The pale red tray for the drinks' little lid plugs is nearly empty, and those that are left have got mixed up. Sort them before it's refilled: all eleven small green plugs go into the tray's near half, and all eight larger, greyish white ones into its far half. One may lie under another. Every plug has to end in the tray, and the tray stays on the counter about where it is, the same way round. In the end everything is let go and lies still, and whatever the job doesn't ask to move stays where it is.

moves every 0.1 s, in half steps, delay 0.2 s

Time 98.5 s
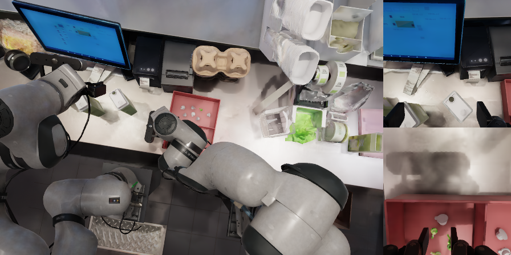C584 R479761272500600499520501598031e544612221 L418679308505588546598503483089e416630157

R503498500
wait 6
R501518499
R501536499
R501548496
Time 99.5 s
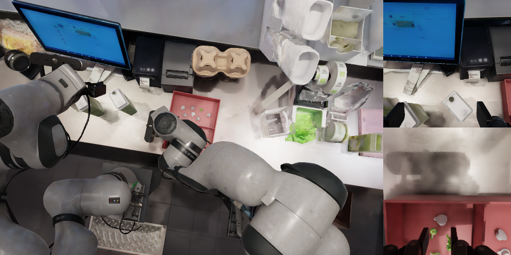C584 R479761273500600500520500598031e544612221 L418679308505588546598503483089e416630157

R501554496
R498548496
R497542497
R496534499
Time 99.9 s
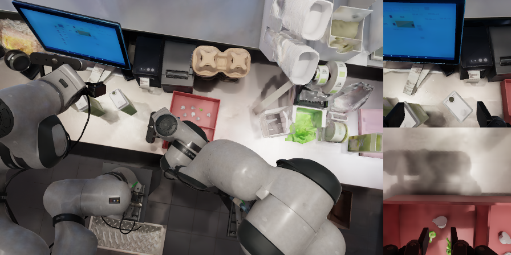C584 R480766272501600500519500598031e542614223 L418679308505588546598503483089e416630157

R494530500
R494528500
R494524500
R493524502
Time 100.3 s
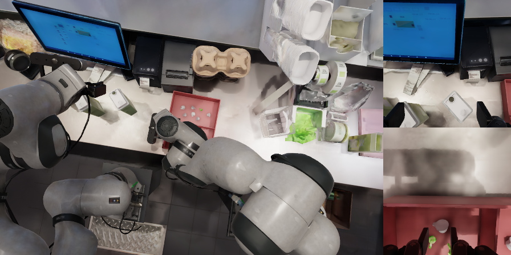C584 R480770272501600500519500598031e540616226 L418679308505588546598503483089e416630157

R494524503
R494520503
R493516504
R493512504
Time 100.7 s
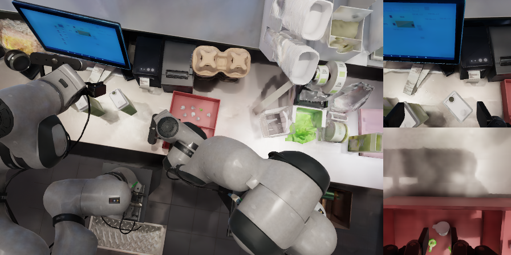C584 R480772271501600500519500598031e539616227 L418679308505588546598503483089e416630157

R492510503
R492510503
R492510503
R493508504
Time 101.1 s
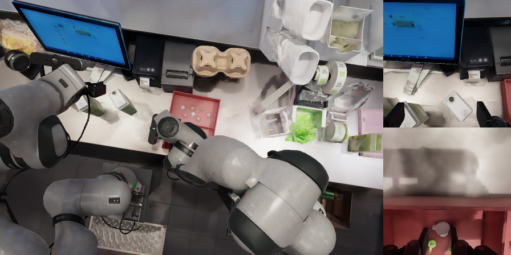C584 R480773271501600500519500598031e539617228 L418679308505588546598503483089e416630157

R496506504
R497504503
hold
hold
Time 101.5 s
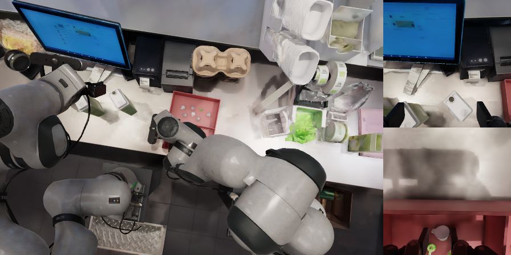C584 R480774272500600500520500598031e538618228 L418679308505588546598503483089e416630157

hold
hold
R500498500500500500469
R500500500500500500469
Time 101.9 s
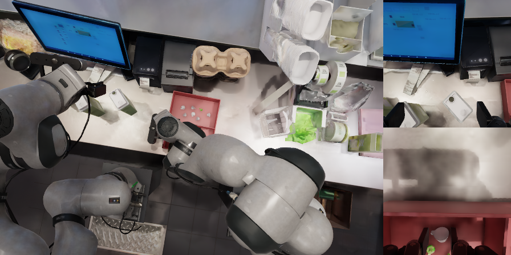C584 R479774272500600500520500598031e538618229 L418679308505588546598503483089e416630157

R500498500500500500472
R500498500500500500482
R500498500500500500483
R501498499500500500483
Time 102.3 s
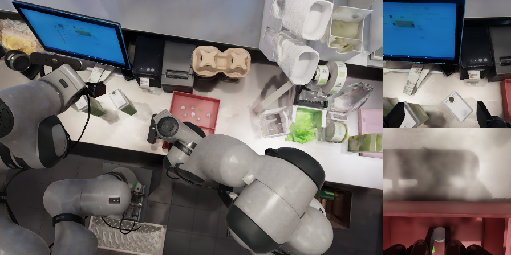C584 R479774272500600500520500598017e538617228 L418679308505588546598503483089e416630157

R501498499500500500483
hold
R501462499500496500490
R501426499500494500490
R511408502499478499490
R526400505497462497490
R546412513494452497490
R564430517491448497490
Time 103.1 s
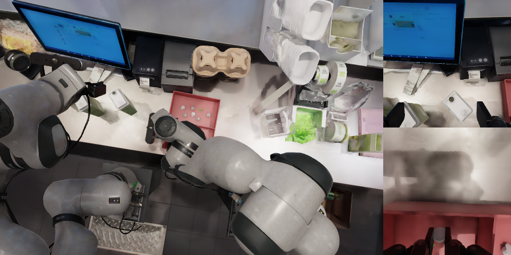C584 R478767273500600501514499599017e541615225 L418679308505588546598503483089e416630157

R576452519490446496490
R581466519490446496490
R581476519490444496490
R580482517490444499490
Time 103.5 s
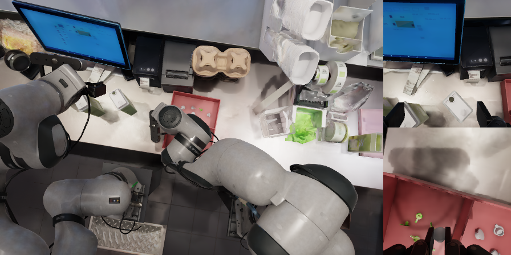C584 R485757279501600501490500599017e547611221 L418679308505588546598503483089e416630157

R577488518490444499490
R577492518490444499490
R577500518490444499490
R577504520490444499490
